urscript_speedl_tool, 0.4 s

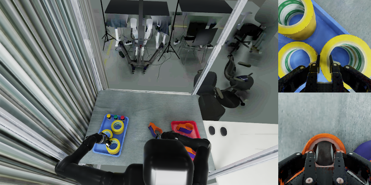R 167 1248 404, -29 96 -1, -3 0 100, 32. L -227 1208 425, 35 90 25, 57 0 -82, 22. Camera 1284, 1 78 62, 100 -2 0

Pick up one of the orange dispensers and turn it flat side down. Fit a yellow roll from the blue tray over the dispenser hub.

speedl(in_tool([0.023, -0.001, -0.077, 0.00, 0.00, 0.00]), a=5) # right
rq_move(46) # right
speedl(in_tool([0.030, 0.003, -0.071, -0.02, -0.01, -0.01]), a=5) # left
rq_move(255) # left
